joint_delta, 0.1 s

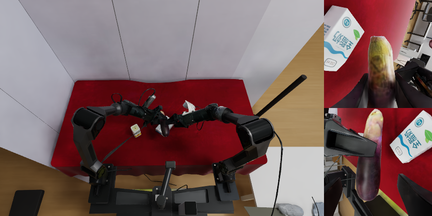R joints 17 89 -37 76 49 -47, 222 -57 171, 4 81 -58, 17 -58 -80, 77. L joints -27 107 -53 -82 48 25, 259 -12 141, -4 -82 -57, 23 -56 80, 31. Camera -186 2 1013, 51 -1 -86, -2 -100 0

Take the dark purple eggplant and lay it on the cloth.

R430438504421569557501 L530470496590507419469
